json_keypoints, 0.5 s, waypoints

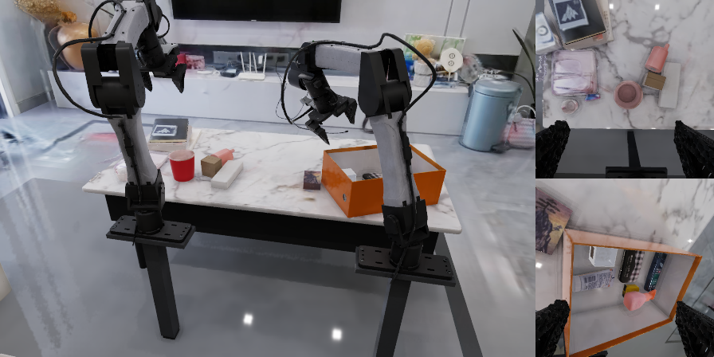R 333 -135 189, 28 -41 -87, 54 -68 49, 94. L 273 357 305, 43 1 -90, 1 -100 -1, 94. Camera -706 -149 602, 85 18 -49, 21 -98 0
{"right": {"points": [299.1, -86.6, 293.5, 302.3, -96.6, 161.2, 363.2, -174.3, 217.2]}, "left": {"points": [221.1, 356.0, 413.2, 273.4, 299.9, 304.7, 272.8, 413.9, 305.4]}}

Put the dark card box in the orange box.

{"right": {"points": [316.1, -41.5, 277.0, 290.1, -62.7, 148.5, 397.0, -84.6, 180.8]}, "left": {"points": [221.0, 356.0, 413.3, 273.3, 299.9, 304.8, 272.7, 413.9, 305.5]}}
